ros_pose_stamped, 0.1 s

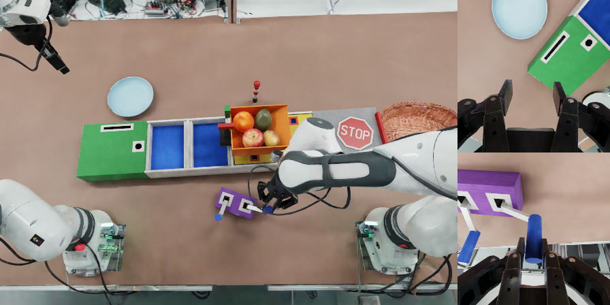R 53 -104 134, -49 29 -82, -34 -93 -13, 22. L 436 513 390, -1 -1 -100, -75 -66 1, 50. Camera -80 9 1036, 34 2 -94, -1 -100 -2
right_pose: {position: {x: 0.0528, y: -0.1044, z: 0.1338}, orientation: {x: -0.943, y: 0.148, z: 0.276, w: 0.110}}
right_gripper: {position: 0.0223}
left_pose: {position: {x: 0.4357, y: 0.5129, z: 0.3904}, orientation: {x: 0.910, y: -0.415, z: -0.003, w: 0.004}}
left_gripper: {position: 0.0496}

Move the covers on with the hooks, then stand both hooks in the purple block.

right_pose: {position: {x: 0.0528, y: -0.1044, z: 0.1336}, orientation: {x: -0.943, y: 0.148, z: 0.276, w: 0.110}}
right_gripper: {position: 0.0050}
left_pose: {position: {x: 0.4357, y: 0.5129, z: 0.3904}, orientation: {x: 0.910, y: -0.415, z: -0.002, w: 0.004}}
left_gripper: {position: 0.0498}
